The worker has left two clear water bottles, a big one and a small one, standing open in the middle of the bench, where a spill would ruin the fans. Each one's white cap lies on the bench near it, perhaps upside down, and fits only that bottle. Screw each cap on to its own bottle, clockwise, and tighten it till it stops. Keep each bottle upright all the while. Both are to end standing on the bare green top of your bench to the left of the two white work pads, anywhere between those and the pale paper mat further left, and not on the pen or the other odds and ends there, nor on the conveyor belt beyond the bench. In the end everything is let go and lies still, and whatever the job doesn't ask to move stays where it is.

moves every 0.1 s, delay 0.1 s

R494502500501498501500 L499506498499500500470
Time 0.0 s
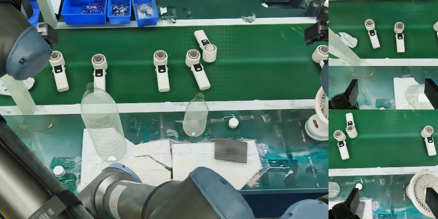C555 R595642398498587549600501502088 L422640393497588547600501504088

R487503501502496502500 L498511496498500500470
R473507501505492504500 L497524492496500500472
R463509501507489506500 L496532490495499500488
R448514500511485508500 L495549484492499500500
R439516500512482510500 L493559481490499500500
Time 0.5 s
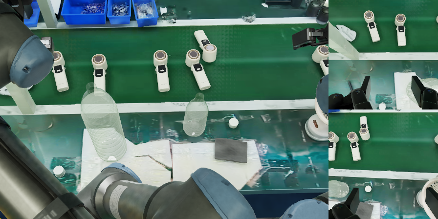C555 R585644398488584553599506512088 L421650390497590543600501505058

R428519499514479511500 L493566478489500500500
R424519498514478512500 L493565478490500499500
R420520496515478512500 L493566477490500499500
R420520495515478512500 L491568476489499499500
R423519493514479511500 L491569475488499499500
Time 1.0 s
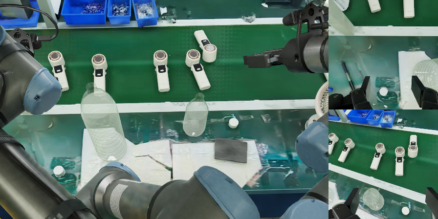C555 R553653396456566561587517545088 L418679380498596528600500505058

R426518492513480509500 L490569474488499498500
R429517490512482508500 L492566475490499498500
R430518489512483507500 L493564475490499498500
R429518486513483508500 L496563475491500499500
R426519484513483507500 L498563474490502500500
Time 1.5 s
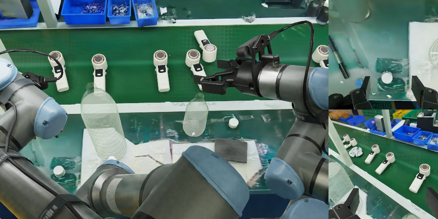C555 R520660391430546555567517572088 L415709369501599511600498507058

R425519481513484507500 L501554477492502501500
R425519480513485507500 L502544481494502501500
R430518479513487507500 L503528487496502501500
R434517480513489506500 L503520490497502501500
R446514483510492505500 L501509495
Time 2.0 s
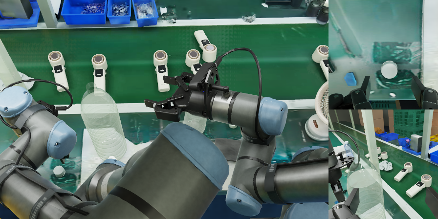C555 R487668381414526543546508588088 L416729360500600501600500504058

R454511485509493505500 L501505498
R469508490506495504500
R477506492505496502500
R489502497
R495501497
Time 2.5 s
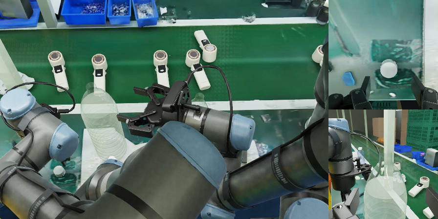C555 R471672376409516538538500592088 L416731360500600500600500503058

hold
hold
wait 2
R497500501 L500504500
R494501502 L499509500
R485503506 L500519500
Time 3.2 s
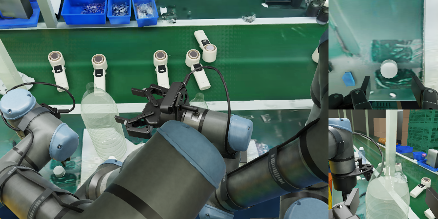C555 R470672375408515537538500593088 L416732360500600500600500503058

R479505508 L500525500
R470506512 L500527500
R467507514 L500525500
R468507514 L500517500
R472506513 L500510500
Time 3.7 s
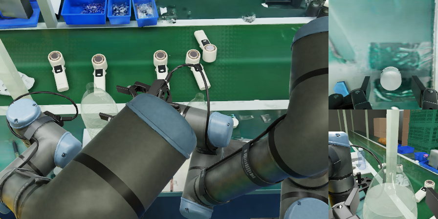C555 R459675379408515537538500593088 L416742360500600500600500503058

R479504509 L500503500
R483503508
R490502505
R493501504
R498500502500500501460 L500500500501500500460
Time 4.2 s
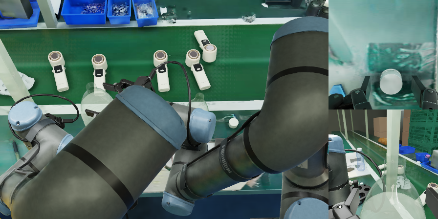C555 R450676382408515537538500593088 L416744360500600500600500503058

R499500501500500501460 L500500500501500500460
R500500500500500501460 L500500500500500500460
R499500500500500500460 L500500501500500500460
R500499500500500500460 L499500500500500500468
R500499500500500500460 L499500500500500500468
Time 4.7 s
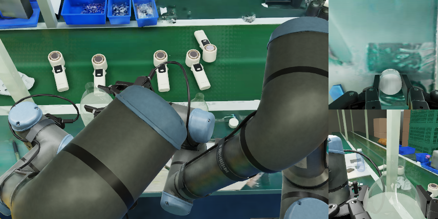C555 R450677383408515537538500593065 L416744360500600500600500503032

R500499500500500500460 L500500500500500500468
R500499500500500500460
hold
hold
hold
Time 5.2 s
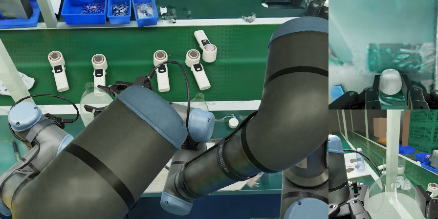C555 R450677383408515537538500593065 L416744360500600500600500503032

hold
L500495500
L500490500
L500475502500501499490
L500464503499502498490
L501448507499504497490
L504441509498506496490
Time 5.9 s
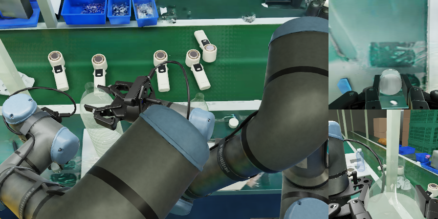C555 R450676383408515537538500593064 L416734360502600499600498502032

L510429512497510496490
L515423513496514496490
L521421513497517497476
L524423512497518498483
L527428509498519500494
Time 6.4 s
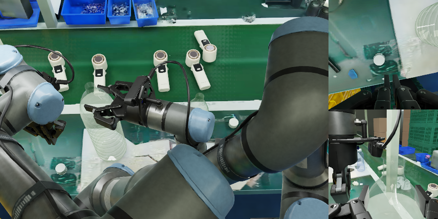C555 R450676383408515537538500593063 L422702366507600494598492483003

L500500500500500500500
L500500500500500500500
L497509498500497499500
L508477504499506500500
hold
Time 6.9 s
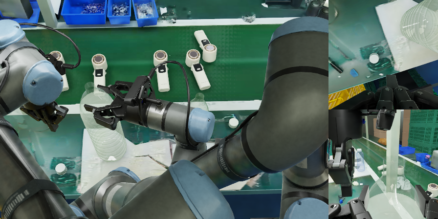C555 R450676383408515537538500593063 L426692367507599493596491475000

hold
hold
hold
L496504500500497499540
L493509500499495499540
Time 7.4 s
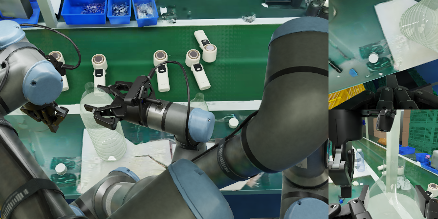C555 R450676383408515537538500593063 L426692367507599492596491475001

L488522499499490498540
L488532497498487499540
L486546494500481500531
L486554493501478502519
L489560491503476505507
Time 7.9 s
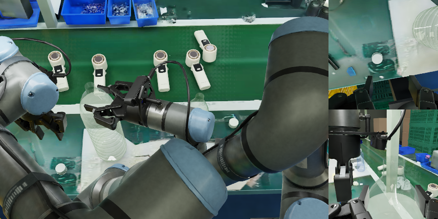C555 R450676383408515537538500593063 L420705366510599493599490494054

L493560491503477507500
L497552490503481507500
L497544491502485505500
L498529493502490503500
L500521495501493503500
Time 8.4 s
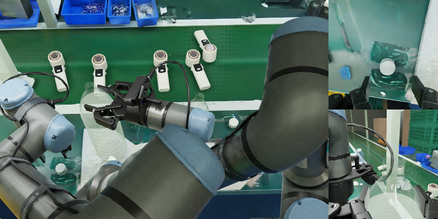C555 R450676383408515537538500593063 L417728362502600499597498524058

L500509497501497502500
L501505498
hold
hold
hold
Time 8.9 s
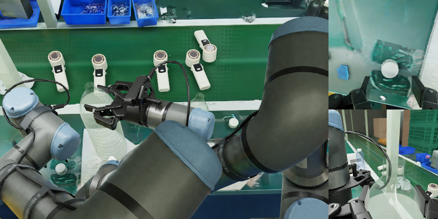C555 R450676383408515537538500593063 L417732361500600500596500528058

hold
L501505500
L500510500
L500519500
L500525500
L501526500
L501523500
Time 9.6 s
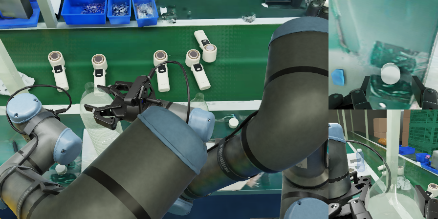C555 R450676383408515537538500593063 L417738361500600500596500528058

L501515500
L501510500
L500504500500500499460
L500502500499500499460
L500500500500500499460
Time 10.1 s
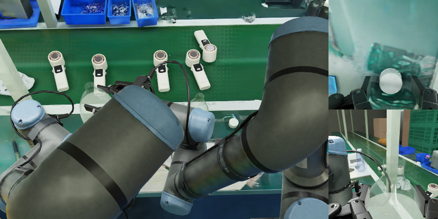C555 R450676383408515537538500593063 L418744361500600500596500528049

L500499501500500500460
L500500500500500500468
L500500500500500500468
L499500500500500500468
hold
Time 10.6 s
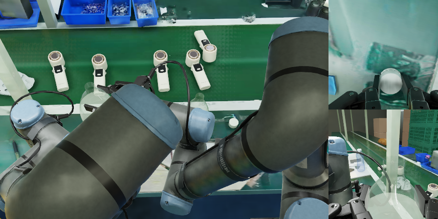C555 R450676383408515537538500593063 L418744361501600500596499528032

hold
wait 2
L500495500
L500490500
L501477501499501500490
L502469502499503500490
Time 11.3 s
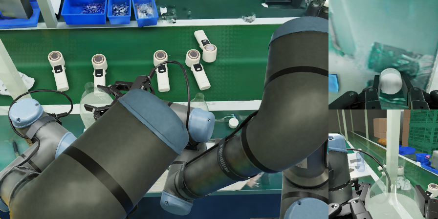C555 R450676383408515537538500593062 L418742361501600500596499528032

L504450505498507499490
L506438506498510498490
L510424508497515497490
L514421508496519497490
L518422508495521497490
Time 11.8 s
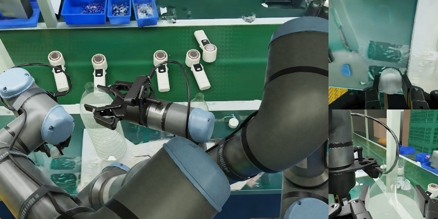C555 R450676383408515537538500593062 L420716364503600496599497514032

L519427508496521498490
L522431507497520499490
L525431507499521500490
L530433507500521500490
L532437507502520501490
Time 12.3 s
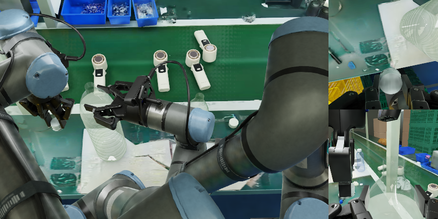C555 R450676383408515537538500593062 L430683368503599490598495481032

L535443510504519501490
L538447512505518501490
L535457513505515500490
L530466512505512500490
L520480509504508499490
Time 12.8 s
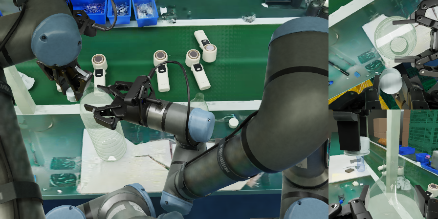C555 R450676383408515537538500593062 L445659373500600496589499455032

L515486507503506499490
L507494503
L503497501
hold
hold
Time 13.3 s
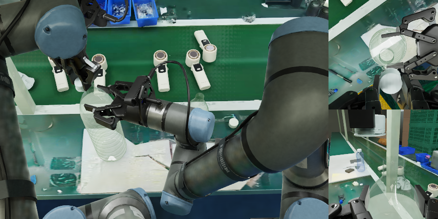C555 R450676383408515537538500593062 L450654376500600500586500449032

L502503504
L504506509
L507510515
L508513516
L506514512
L503514507
L501512502
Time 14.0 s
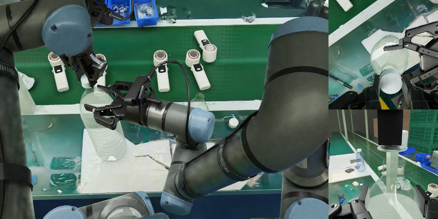C555 R450676383408515537538500593062 L452659381500600500586500449032

L501511501
L500509500
L500508500
L500505500
L500503500
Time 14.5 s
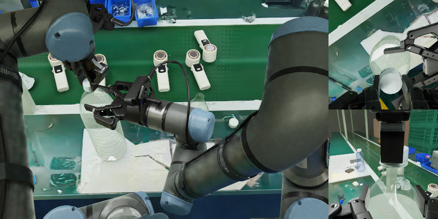C555 R450676383408515537538500593062 L452663382500600499586499449032

hold
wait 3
L500502500500502500490
L500503500500504500490
L500503500500506500490
L500503500500506500490
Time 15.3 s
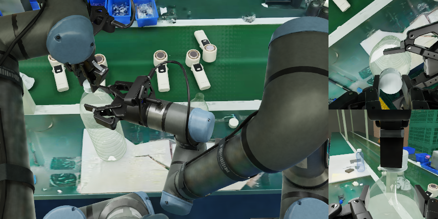C555 R450676383408515537538500593062 L452664382500600499584499446032

L500502500500504500490
L500501500500517500490
L500500500500530500490
L499500501500542500490
L500500500500500500490
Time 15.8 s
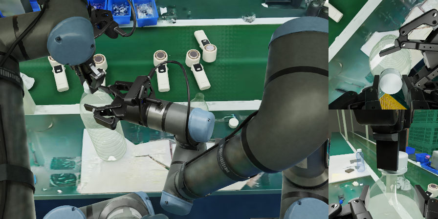C555 R450676383408515537538500593062 L452664382500600500567499426032

L500500500500500500490
L500500500500494500490
L500500500500512500490
hold
hold
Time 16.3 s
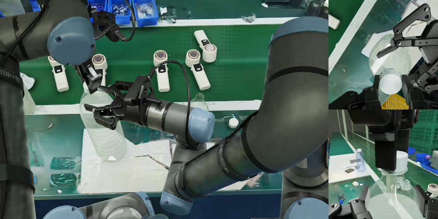C555 R450676383408515537538500593062 L452664382500600500562499422032

L500501500500496500490
L499502499500493500490
L499503499500494500490
L500502499
L500502500500503501490
L499501500500507501490
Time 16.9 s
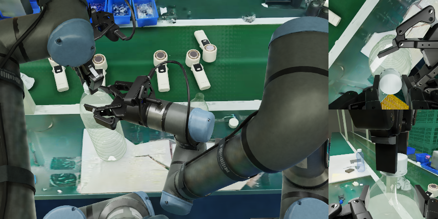C555 R450676383408515537538500593062 L452665382500600500566500425032

L499501500500521500490
L499500500500533500490
L499500500500541500490
L499500500500541500490
L499500500500541500490
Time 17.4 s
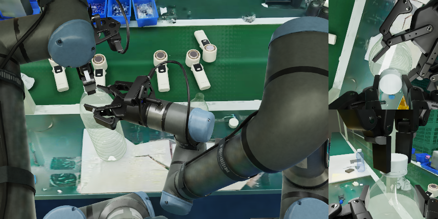C555 R450676383408515537538500593062 L452665382500600500531500405032

L499500501500541500490
L499500501500541501490
L499500501500541501490
L499500501500541500490
L499500501500541500490
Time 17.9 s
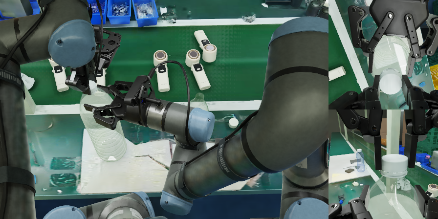C555 R450676383408515537538500593062 L452665382500600500467500405032

L499500501500541500490
L499500501500542501490
L500500500500500500490
L500500500500500500490
L500500500500494500490
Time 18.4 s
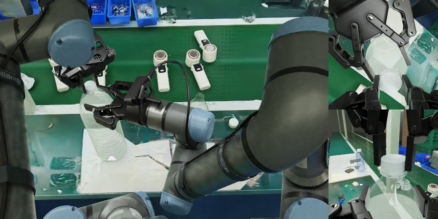C555 R450676383408515537538500593062 L452665383500600500431500428032

L500500500500512500490
hold
hold
L500500500500507500490
L500500500500514500490
L500500500500519500490
